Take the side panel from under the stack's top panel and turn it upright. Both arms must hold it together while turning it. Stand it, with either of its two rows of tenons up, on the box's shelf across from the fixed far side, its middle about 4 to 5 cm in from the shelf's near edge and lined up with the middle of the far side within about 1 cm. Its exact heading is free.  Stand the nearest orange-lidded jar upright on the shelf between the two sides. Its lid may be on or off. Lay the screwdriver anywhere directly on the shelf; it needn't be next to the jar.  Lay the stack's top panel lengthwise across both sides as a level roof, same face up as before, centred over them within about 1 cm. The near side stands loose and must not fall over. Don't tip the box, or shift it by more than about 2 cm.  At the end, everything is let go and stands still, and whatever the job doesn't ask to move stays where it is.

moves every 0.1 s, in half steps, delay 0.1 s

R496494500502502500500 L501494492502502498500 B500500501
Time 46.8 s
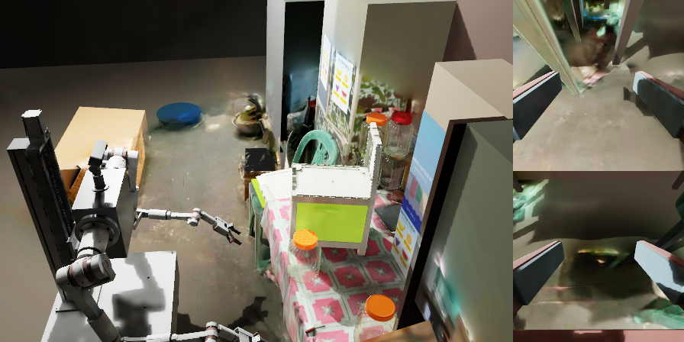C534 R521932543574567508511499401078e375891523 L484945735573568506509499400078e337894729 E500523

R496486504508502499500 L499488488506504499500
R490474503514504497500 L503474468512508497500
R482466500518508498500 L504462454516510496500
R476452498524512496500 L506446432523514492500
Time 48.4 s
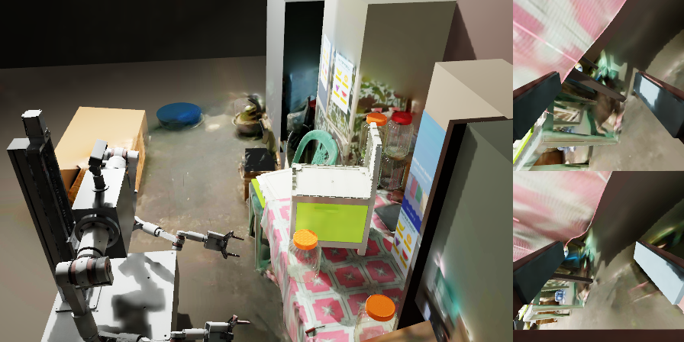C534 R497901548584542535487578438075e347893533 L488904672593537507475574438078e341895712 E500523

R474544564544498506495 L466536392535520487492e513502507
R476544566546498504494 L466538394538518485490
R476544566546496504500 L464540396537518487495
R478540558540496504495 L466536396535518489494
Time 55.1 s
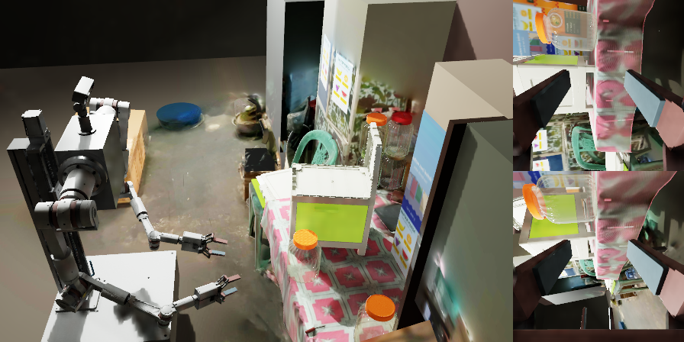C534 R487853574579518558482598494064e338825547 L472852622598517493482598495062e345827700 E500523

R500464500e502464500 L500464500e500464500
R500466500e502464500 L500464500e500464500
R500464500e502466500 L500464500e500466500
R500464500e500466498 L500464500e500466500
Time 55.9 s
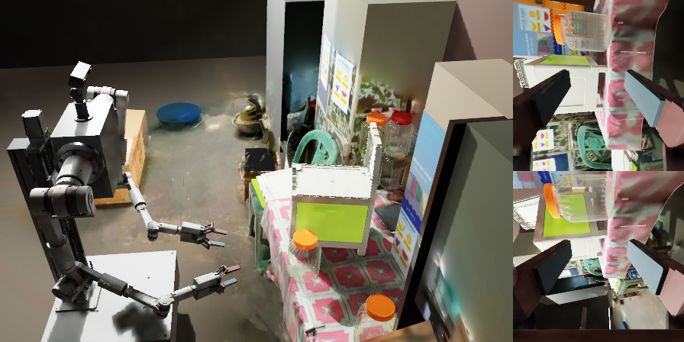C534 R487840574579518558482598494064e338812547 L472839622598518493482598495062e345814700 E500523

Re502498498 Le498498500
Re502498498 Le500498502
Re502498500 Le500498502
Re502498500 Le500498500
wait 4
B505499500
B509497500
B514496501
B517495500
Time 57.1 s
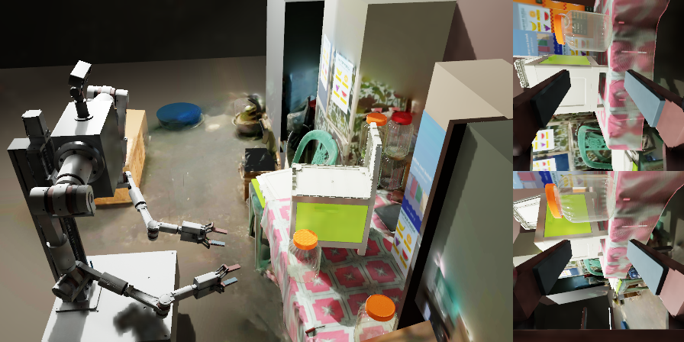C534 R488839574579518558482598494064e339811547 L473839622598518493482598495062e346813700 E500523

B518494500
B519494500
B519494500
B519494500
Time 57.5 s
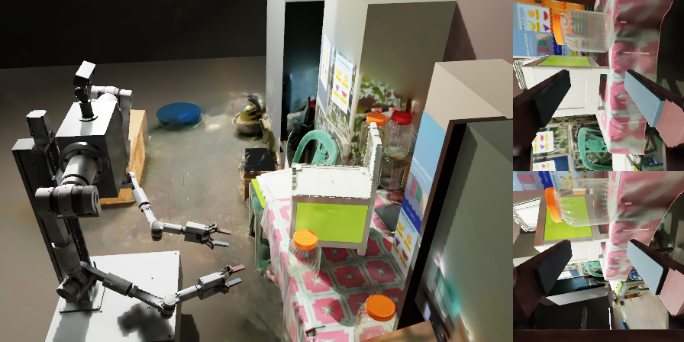C534 R492839573579518558482598494064e344811546 L477839622598518493482598495062e350813699 E500523

B519494500
B518494500
B518494500
B518494500
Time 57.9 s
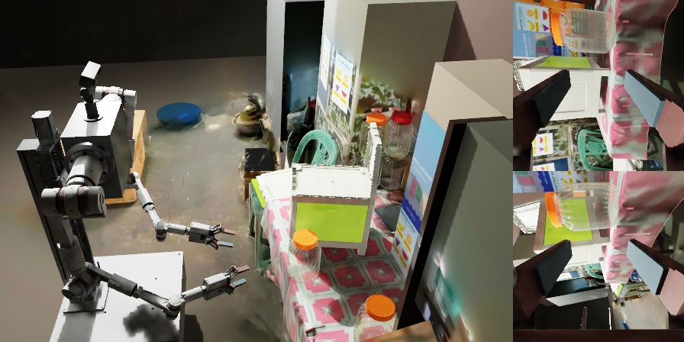C534 R497839572579518558482598494064e349811546 L482839621598518493482598495062e355813698 E500523

B518494500
B519494500
B519494500
B519494500
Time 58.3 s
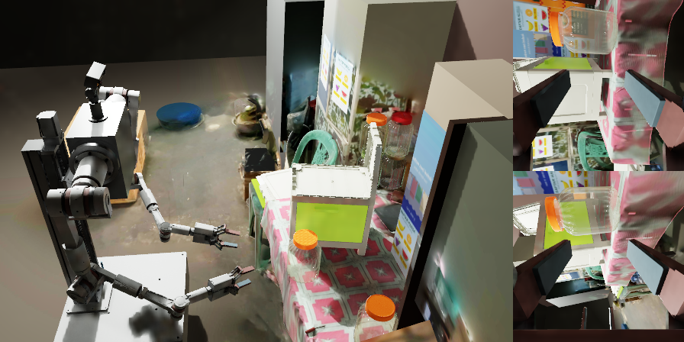C534 R502839571579518558482598494064e353811545 L487839620598518493482598495062e359813697 E500523

B519493500
B518493500
B518494500
B518494500
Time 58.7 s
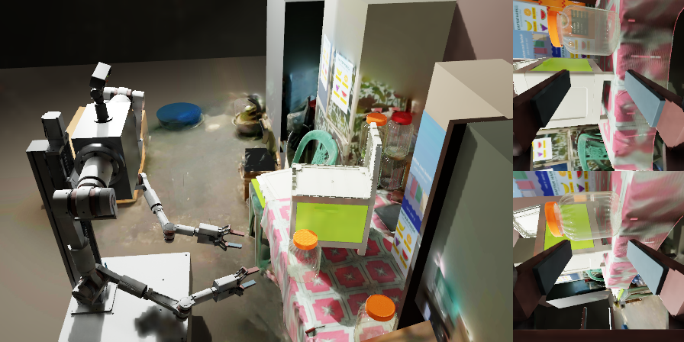C534 R506839570579518558482598494064e358811544 L492839619598518493482598495062e364813696 E500523

B519494500
B519494500
B519494500
B519494500
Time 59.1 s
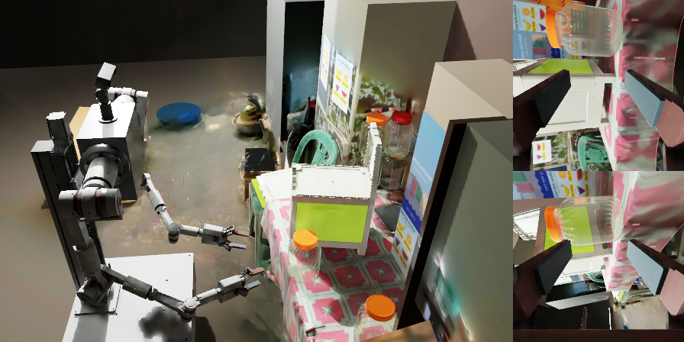C534 R511839569579518558482598494064e363811543 L497839618598518493482598495062e369813695 E500523

B519494501
B518494500
B518494500
B518494500
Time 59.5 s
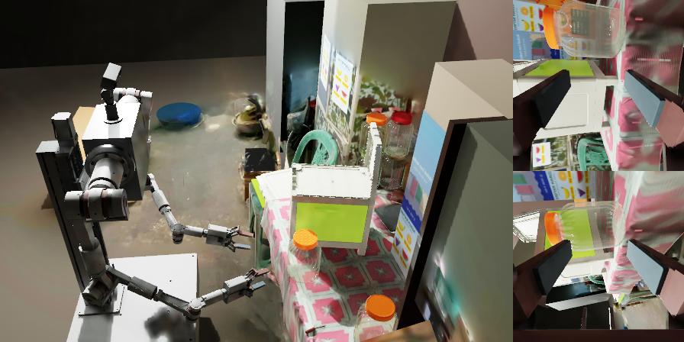C534 R516839568579518558482598494064e368811542 L501839617598518493482598495062e374813695 E500523

B519494500
B519494500
B519494500
B519494500
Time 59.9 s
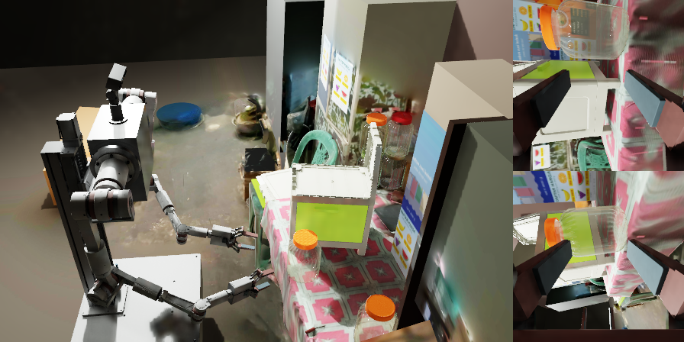C534 R521839568579518558482598494064e372811541 L506839616598518493482598495062e379813694 E500523

B518494500
B518494500
B518493500
B519493500
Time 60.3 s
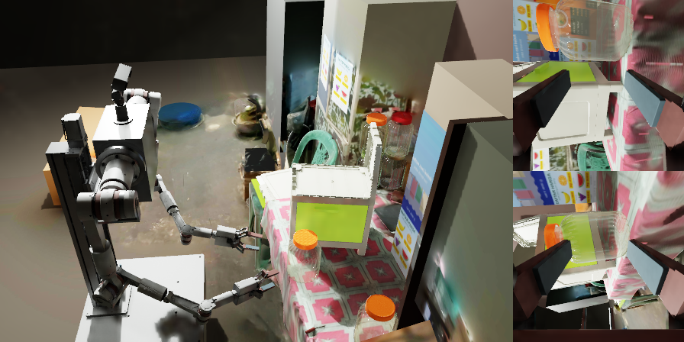C534 R525839567579518558482598494064e377811540 L511839615598518493482598495062e383813693 E500523

B519494500
B519494500
B519494500
B518494500
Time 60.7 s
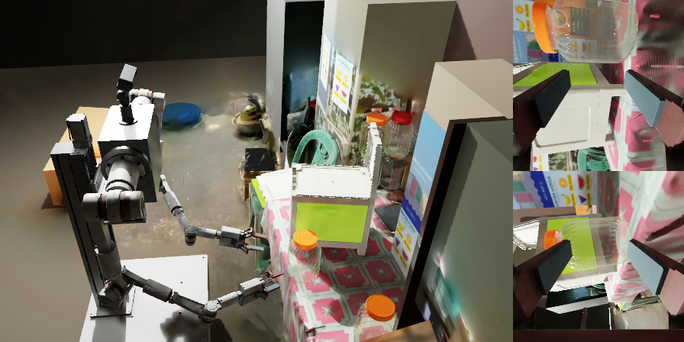C534 R530839566579518558482598494064e382811539 L516839614598518493482598495062e388813692 E500523

B518494500
B514495500
B509497500
B505498500
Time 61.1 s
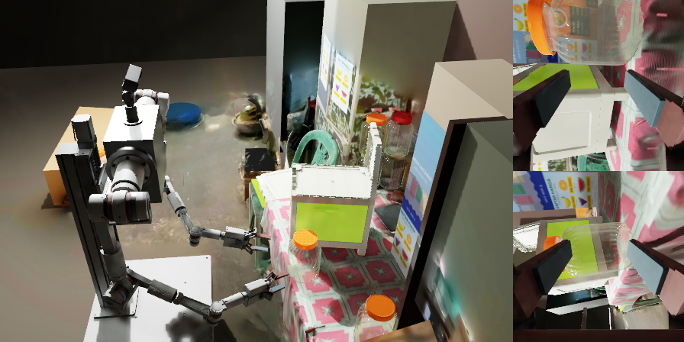C534 R535839565579518558482598494064e386811538 L520839614598518493482598495062e392813691 E500523

hold
hold
hold
E445601
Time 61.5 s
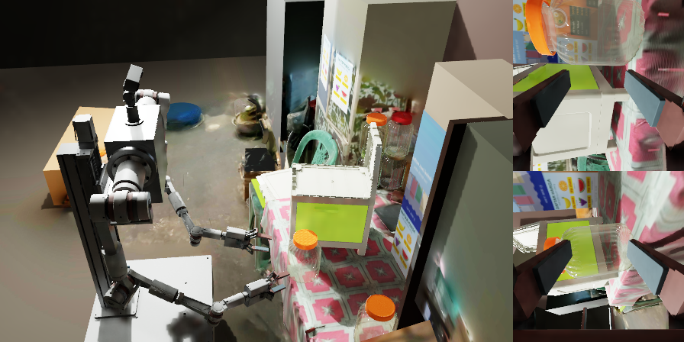C534 R535839565579518558482598494064e387811538 L521839614598518493482598495062e393813691 E499525

E445601
E477559
E498514
hold
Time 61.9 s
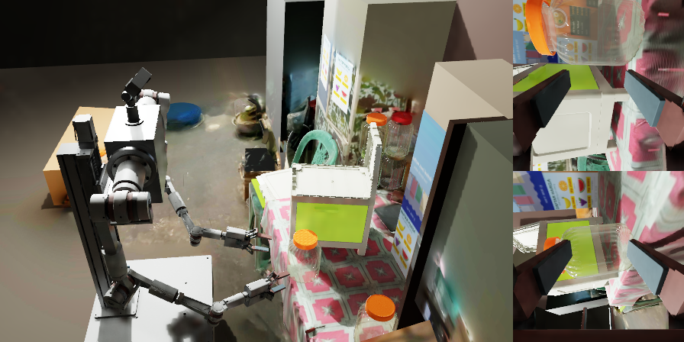C534 R535839565579518558482598494064e387811538 L521839614598518493482598495062e393813691 E489543

hold
R508500503 L508500503
R517498504 L517500504
R531498511 L533496511
R546494516502498498500 L548496513
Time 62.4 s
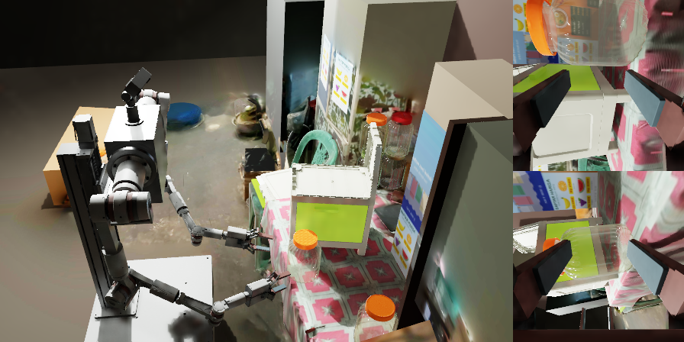C534 R537840565579519558481598494064e389811539 L523838614598517493482598495062e395813691 E489543

R558492520 L562496516
R567494524 L568496515e542492494
R567494530 L572496515e550490493
R565494532 L572496513
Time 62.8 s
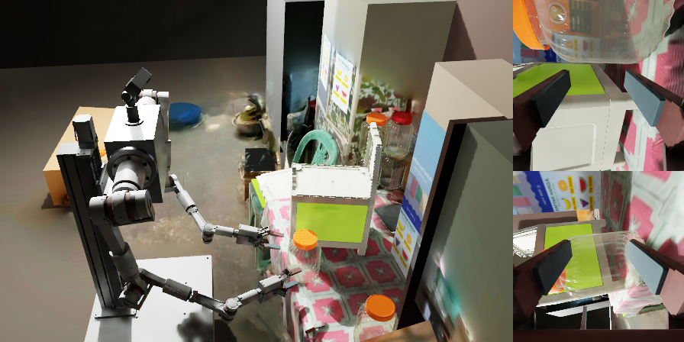C534 R549839570579517559482598495064e400812540 L535838617598517493482598495062e403811691 E489543

R561496530 L569496507
R555496531e550496499 L565496504
R537496529e532498499 L548496497
R521496528 L535496491
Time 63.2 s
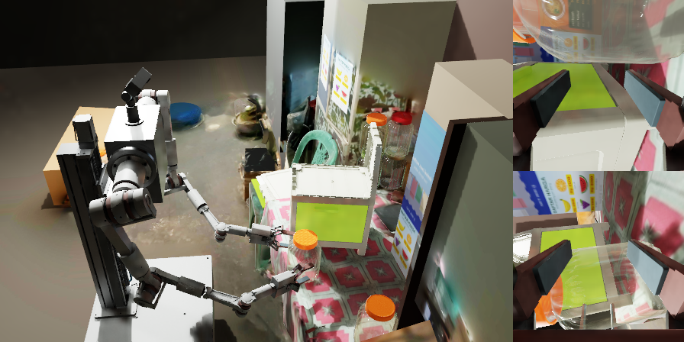C534 R561839577579517559482598495064e411812541 L549838618598517493482598496062e414809689 E489543

R509498525 L521496484e537486492
R498500524 L512496479e533486491
R494498521 L508496477
R494498521 L506498481
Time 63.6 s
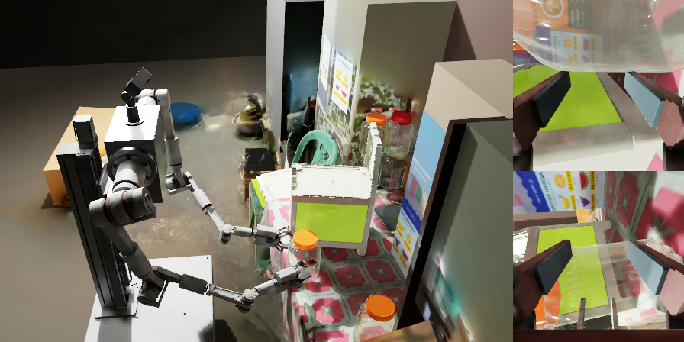C534 R563839580579517559482598495064e413811542 L553838616598518494482598495062e420806687 E489543

R495500515 L505498485
R499500508e495502488 L503500492
R498498504e497502486 L502498496
R496500502 L500498496
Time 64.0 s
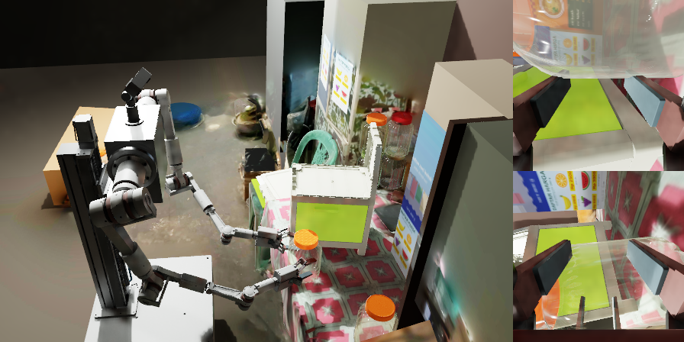C534 R564838581580517557483598494064e412811542 L554838615598518495482598495062e422805685 E489543

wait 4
R500498504
hold
hold
hold
R498496502 L500496498
R498492502 L500492496
R498484504 L498484498
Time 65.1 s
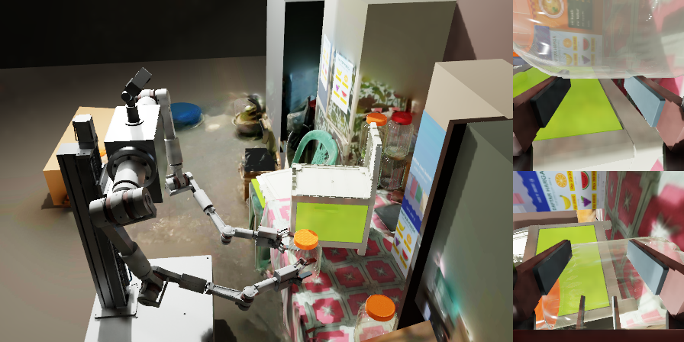C534 R563838581580517558483598494064e412811542 L555838615598518495482598495062e421805685 E489543

R498474504 L498474496
R498456502 L500456496
R498444502 L500444496
R500426502e498504478 L498426496e496502504
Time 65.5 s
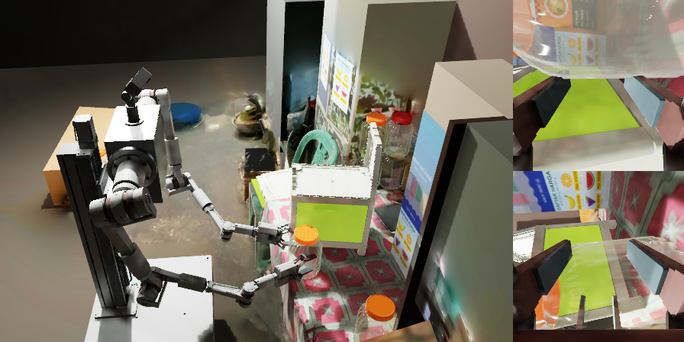C534 R563831582580517557483598495064e411812541 L555831615598518495482598496062e420806685 E489543

R500414502e502504476 L498414496498500498500e500500502
R498402502 L497400494
R498394502 L498394496
R500388502 L498388496498498500500
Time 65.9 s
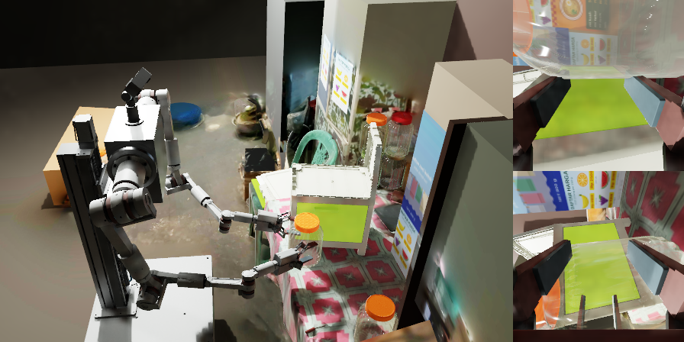C534 R563813582580518558482598495064e412812537 L554813615598518496482598496062e419806685 E489543

R500388502500498498500 L498386496e521488486
R500386502 L497384494e533484491
R500386502500498498500 L499380492
R500384502 L499382494
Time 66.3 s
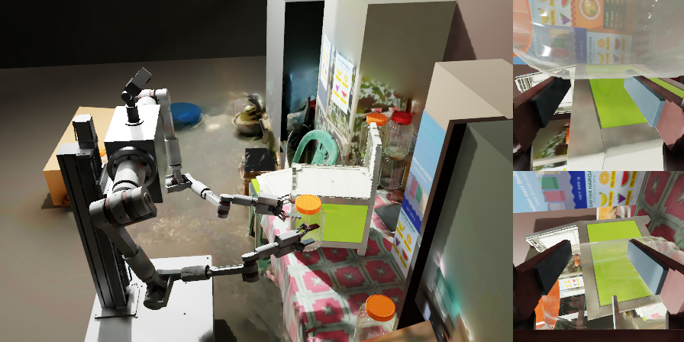C534 R563790582579518558482598495064e419811538 L554790615598518497482598496062e422803681 E489543

R502384500 L499384494496498498500
R502386504500498498500 L500386496e557468488
R505390506 L502388498e570462499
R512404517500498500500 L509398509
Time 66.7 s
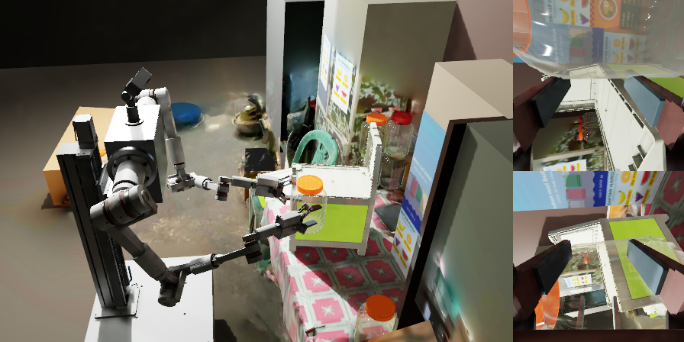C534 R563767582579518559482598494064e432808539 L554767615598518498482598496062e430798676 E489543

R517416526 L514414519
R524434540 L523434532498498498500e561470524
R531446549500496500500 L530446541e564470540
R538466563 L540462556
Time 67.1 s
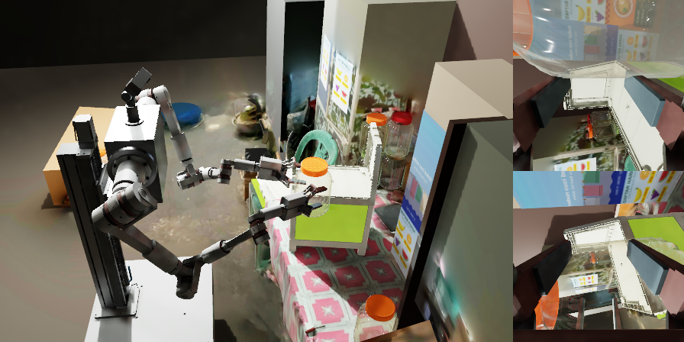C534 R568751588578518559483598494064e445802543 L558751621598518499482598495062e441792679 E489543

R547480572 L547480566500498498500
R550496583502496500500e532476517 L552496575e543486570
R555504587e533476511 L556504581498496500500e546484584
R555508589 L559502585
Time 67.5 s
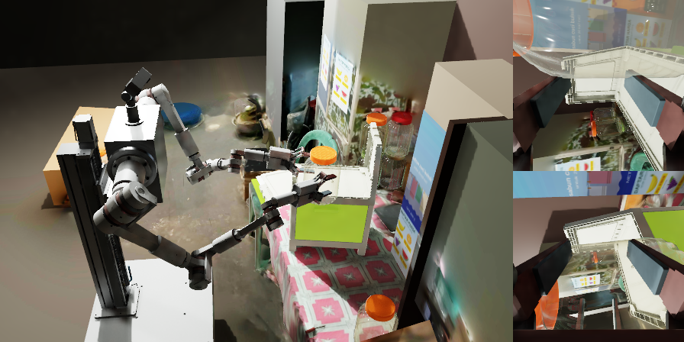C534 R579748603577517561483598494064e454796548 L567748635598517500483598495062e449790690 E489543

R555506591500496500500 L557504585
R555506591e542464518 L557506585500496500500
R555504589502496502500e545460512 L557506585e525480574
R555506585500496502500 L556504581e526478576
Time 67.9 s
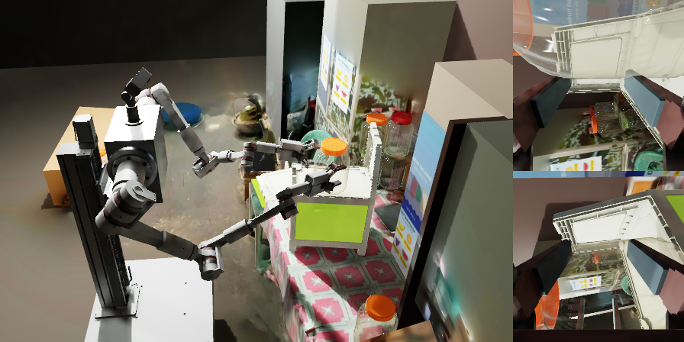C534 R592750621576517562484598494064e461789553 L580750653598518502483598494062e454788704 E489543

R553506585500496500500 L556502583500496498500
R546504576 L547504572
R539504567500496502500e539458508 L540504560
R531502553e536462500 L533502549
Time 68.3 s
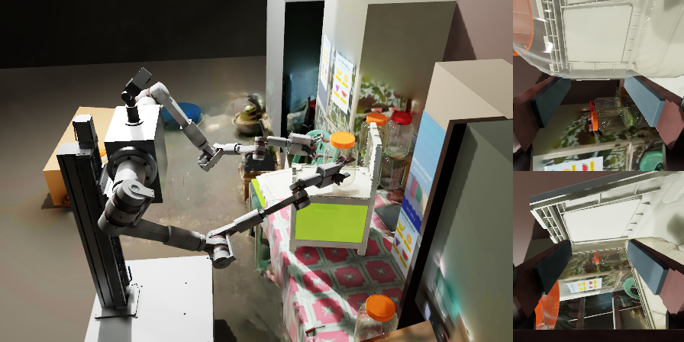C534 R602752637575517564484598494064e469781558 L590752669598517504483598494062e457785716 E489543

R526502542 L526502540
R517500528 L516502525
R510500521 L512500515498498500500
R503500510 L507498505
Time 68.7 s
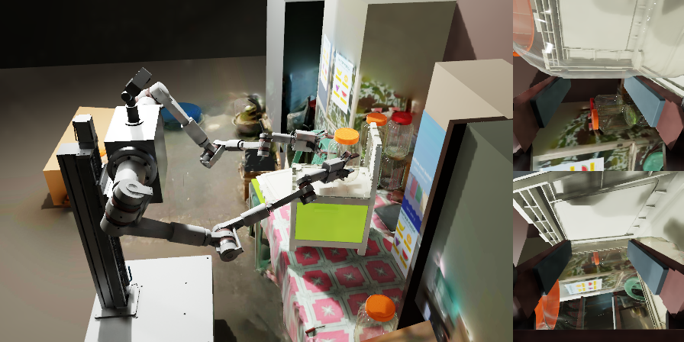C534 R607752644574517565483598493064e474775558 L595752676598517505483598494062e457783721 E489543

R498500504e505498491
Re505500489
hold
hold
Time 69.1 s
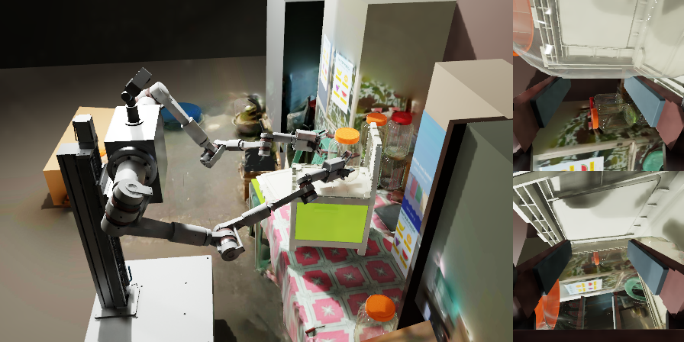C534 R608752645574517565483598493064e475774558 L596752677598517505483598494062e458783721 E489543

hold
L500498496
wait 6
R500502502 L500500498
R500504502 L500502498
R498508502 L500506496
R498512502 L500510496
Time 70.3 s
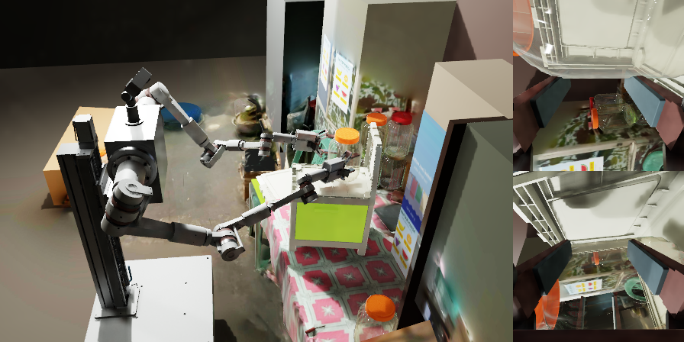C534 R608753645574517565484598493064e475774557 L596752677598517505483598494062e457783721 E489543

R498516502 L500514496
R498518502e503506486 L500518498
R498516502e502506484 L500518498
R500514500 L500514496
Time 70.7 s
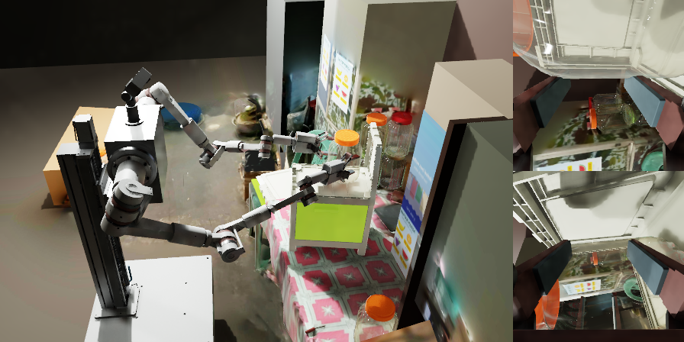C534 R608755645574517565484598493064e475775556 L596755677598517505483598494062e456784721 E489543

R500510500 L500510496
R498506502 L500506496
hold
hold
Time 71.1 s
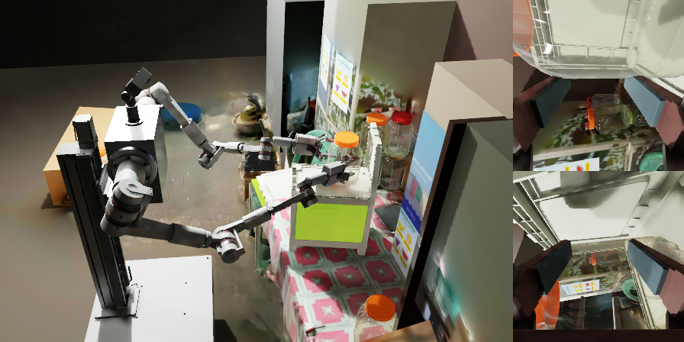C534 R608757645574517565484598493064e475775555 L596757677598517505483598494062e456785721 E489543

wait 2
R500500498 L498498500
R502500496 L498500502
R503500492 L497500508
R505500487 L493500513
R508500481 L490498519
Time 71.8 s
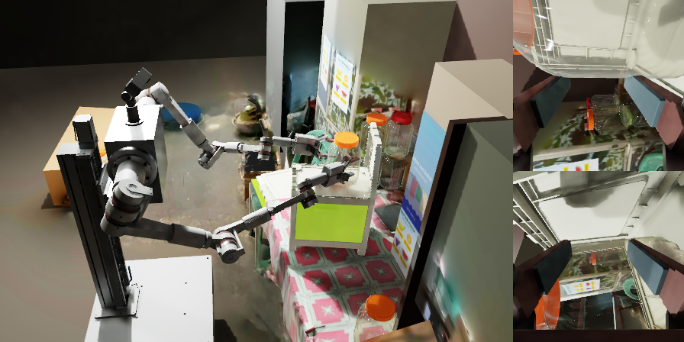C534 R608757645574517566483598494064e475776555 L595757677599517504484598493062e455786722 E489543

R510498475 L488500525
R503498466 L474500527
R496500458 L465502528
R485504447 L448502527
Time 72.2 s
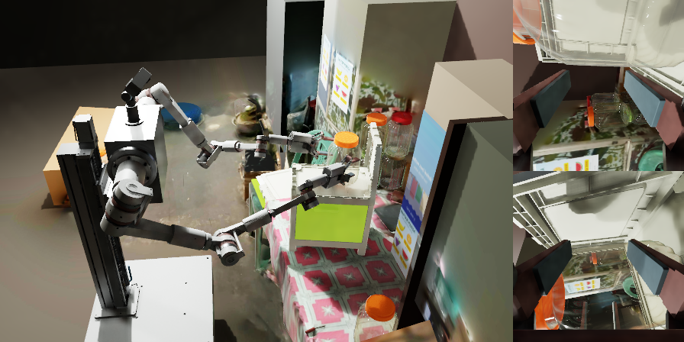C534 R607757641573517566483598493064e475777552 L591757681599516503484598493062e452788726 E489543

R474504438498500498500 L436504528502498500500
R463510427493498495500 L425506530502492496500
R454518418489498493500 L415510532499488494500
R443528413483498492500 L409514533497484490500
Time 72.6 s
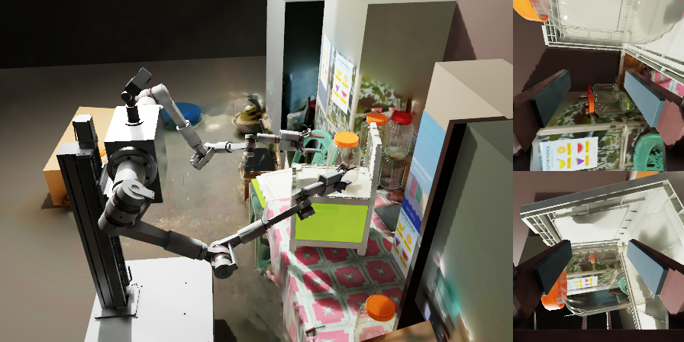C534 R601758628573517567485598491064e470785543 L577757688599514508487599492062e442794730 E489543

R437534410479496490500 L407516535499482488500
R435540406475496486500 L405522535499480488500
R432542404472496485500 L403520538499476486500
R428544405473496487500 L403520536499476486500
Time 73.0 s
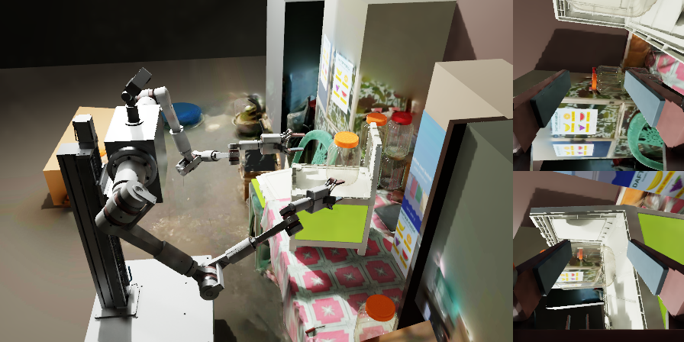C534 R588764609572521566494597475064e461795527 L557759696597504522498600490062e426804728 E489543

R428544403471496487500 L403522536499476486500
R428546403470496485500 L405526537499478488500
R430544404472496485500 L409526535499478488500e426518499
R432550404471496487500 L417538532497480492500
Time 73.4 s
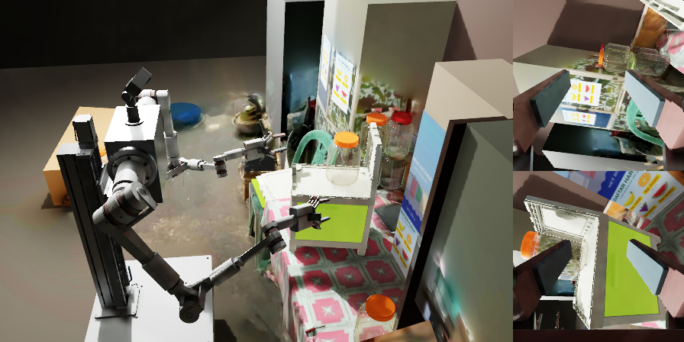C534 R572773590573527563506589456064e448801508 L537763704592494539511599489062e408811725 E489543

R436552404469496487500 L424548527498486496500
R448562405469496487494 L436566524496490500493
R457570408467496487494e424496423 L444580522494492505493
R467580409465496487492e429492433 L450590519495496509491
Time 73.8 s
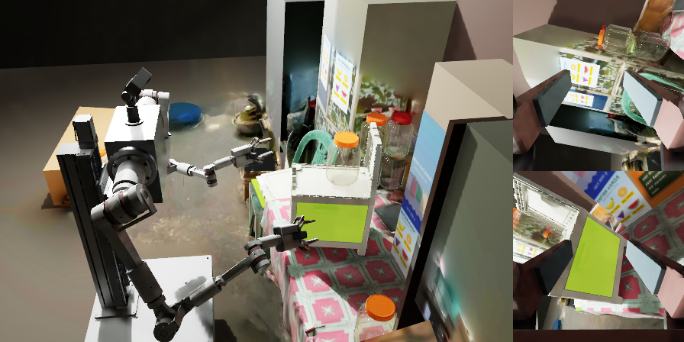C534 R560784571573533559517576437061e433802488 L522774710587493548515598487058e394813727 E489543

R475586410463496488495 L453594517495498511500
R479592410463498490493 L455596516495498513494
R483592411463498490495 L456596518493498511500
R483594413461496488493 L456594518493498511493
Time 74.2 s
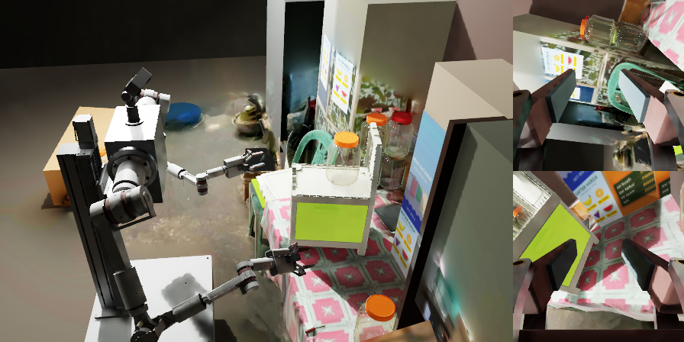C534 R555801552576540551525554420052e420799475 L512793712587502549509598482050e381812731 E489543

R481592411461496488495 L454594519495498511495
R481594411463498490493 L455592516495496511493
R481594413463498490495 L457590516495498511500
R482592419465496489493 L463576514495498509495
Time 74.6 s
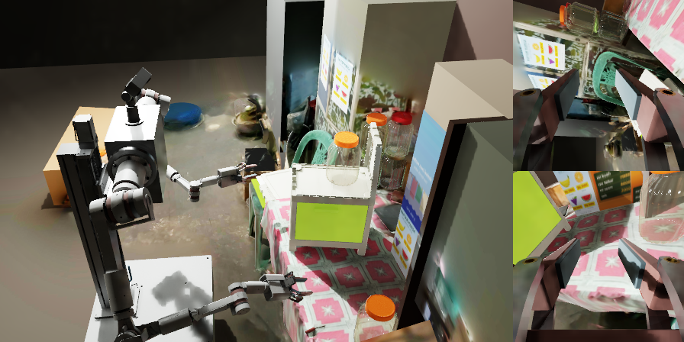C534 R552820534579546540531527409044e409794464 L503813715586511551502597477042e371811734 E489543

R483590425467496491500 L469562513497498508500
R486584443475498492500e475492490 L481540508
R490576457481498494500e484498498 L489524507
R493562475490500499500 L494512505
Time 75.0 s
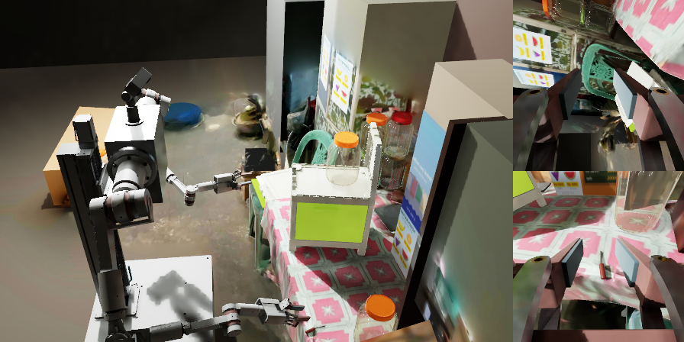C534 R549838520582548532534504406039e403790459 L498824718584516551498596474038e366809736 E489543

R497548488494500501500
R500530496
R500520498
R500508500
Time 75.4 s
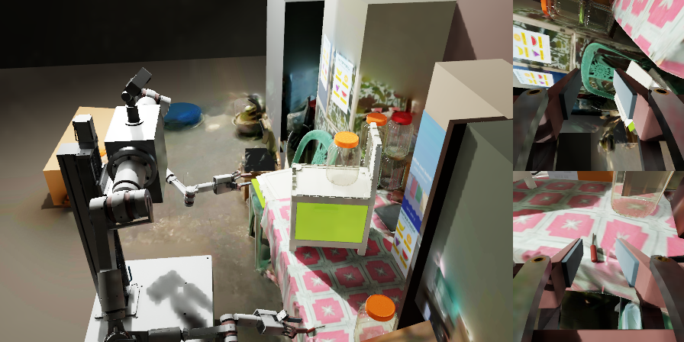C534 R548848517582550530534500406039e402790459 L497826718584516551498597474038e366809736 E489543

hold
hold
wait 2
R502504502
R506508503
